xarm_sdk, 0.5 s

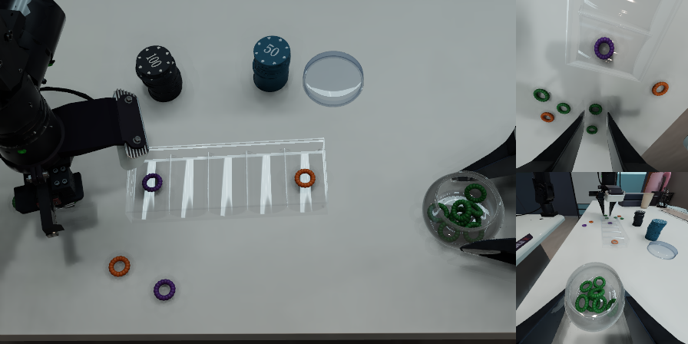R 291 -156 25, 1 94 -35, 100 -1 0, 74. L 329 248 28, 0 -1 -100, -97 -24 0, 33. Camera 5 3 685, 45 6 -89, 0 -100 -7
right.set_servo_cartesian([291.1, -156.0, 24.8, 179.9, -69.3, 89.8])
right.set_gripper_position(712)
left.set_servo_cartesian([329.3, 248.4, 28.2, -179.9, -0.4, -75.9])
left.set_gripper_position(319)

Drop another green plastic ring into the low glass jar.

right.set_servo_cartesian([291.1, -156.0, 24.9, 179.9, -69.5, 89.8])
right.set_gripper_position(317)
left.set_servo_cartesian([328.3, 249.7, 22.0, -180.2, 0.0, -75.9])
left.set_gripper_position(321)
